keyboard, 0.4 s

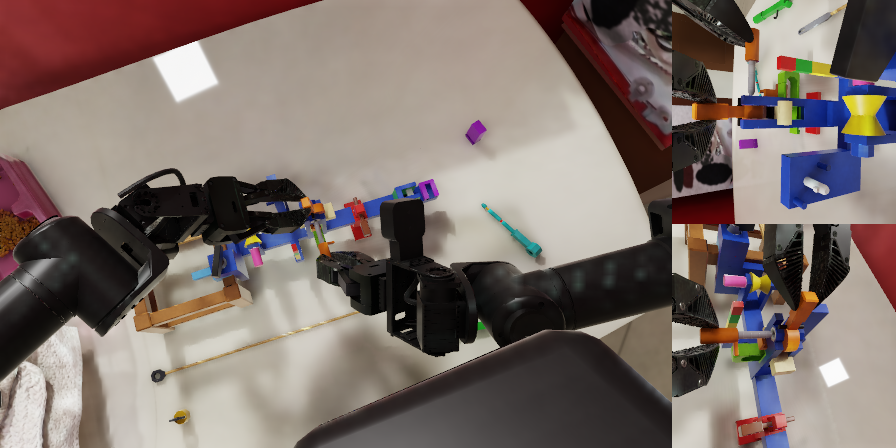R -10 776 136, -51 77 39, 86 44 27, 14. L -48 732 214, 77 59 24, -30 1 95, 16. Camera 942, 0 97 24, 100 0 0

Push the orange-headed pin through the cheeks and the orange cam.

R> a4 w10 x14 L> x16
